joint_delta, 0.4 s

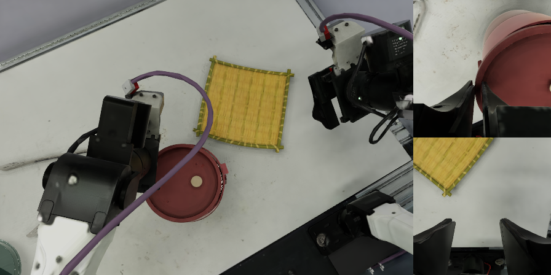R joints -5 66 70 -66 -2 -4, 237 -321 204, 48 0 -88, 1 -100 0, 54. L joints -41 106 106 -69 -1 -6, 293 48 193, 29 -21 -93, -57 -82 1, 8. Camera 158 2 775, 23 -14 -96, -48 -88 1

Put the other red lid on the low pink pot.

R500500500500500500499 L501547556471514497492
